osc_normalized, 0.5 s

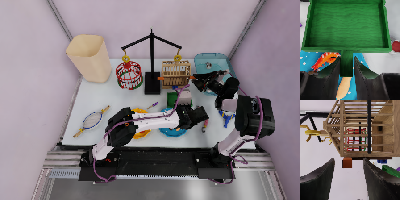R 406 -218 204, 75 66 1, 2 -1 -100, 45. L 256 -136 120, 85 -3 -53, 0 -100 7, 20. Camera -123 9 849, 51 3 -86, 1 -100 -3

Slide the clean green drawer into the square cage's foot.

[0.000, 0.000, 0.000, 0.000, 0.000, 0.000, -0.07, 0.077, 0.013, 0.002, -0.003, -0.005, 0.011, 1.00]
